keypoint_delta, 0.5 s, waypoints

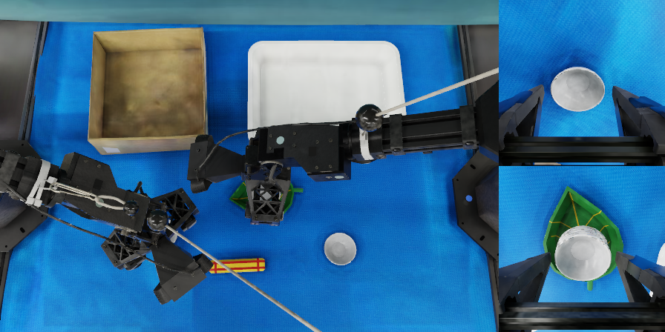R 31 750 179, -1 100 -1, 6 1 100, 66. L -152 769 104, 0 100 0, -80 0 -61, 69. Camera 798, 0 96 28, 100 0 0

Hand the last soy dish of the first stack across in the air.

R501496499500500496500500505 L500500500532500524468500476
